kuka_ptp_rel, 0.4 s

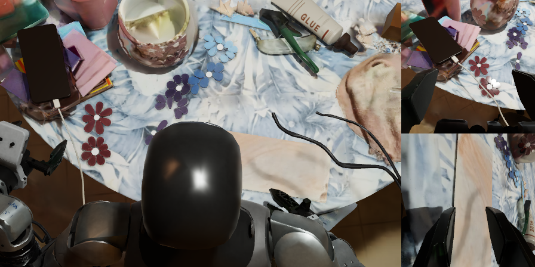R joints 53 -30 -10 -32 -48 -40 13, 79 -137 60, 60 55 -58, 72 -5 70, 31. L joints 15 40 76 -52 -14 78 -84, 157 284 188, 76 -28 -58, -35 -94 -1, 82. Camera -26 -2 1053, 23 1 -97, 5 -100 0

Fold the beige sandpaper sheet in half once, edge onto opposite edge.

R: PTP_REL {A1 5.98, A2 -6.56, A3 -9.92, A4 -1.04, A5 11.15, A6 -2.96, A7 0.09}
R: GRIP(37.1)
